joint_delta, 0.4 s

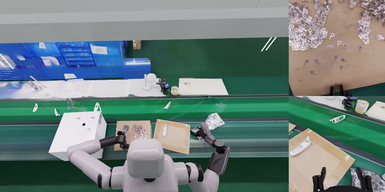R joints -23 25 49 -111 1 34 68, 365 -433 173, 77 29 -57, 38 -93 3, 70. L joints -68 56 103 -115 -139 33 62, 292 198 22, 0 0 -100, -18 -98 0, 13. Camera -108 16 1240, 64 -2 -77, -5 -100 -2

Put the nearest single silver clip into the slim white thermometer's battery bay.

L503493504508507498497499
